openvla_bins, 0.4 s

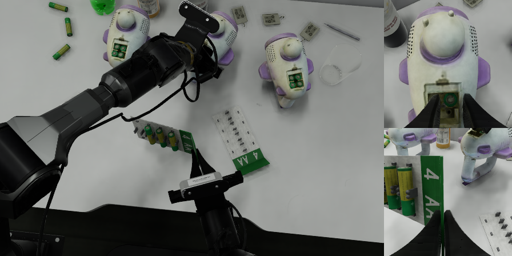R 9 57 747, -26 -80 54, 96 -27 6, 1. L 20 -161 782, 33 -25 91, 83 54 -15, 20. Camera 863, 0 -25 -97

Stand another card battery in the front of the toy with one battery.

128 128 128 128 128 128 0 102 158 92 115 134 121 49
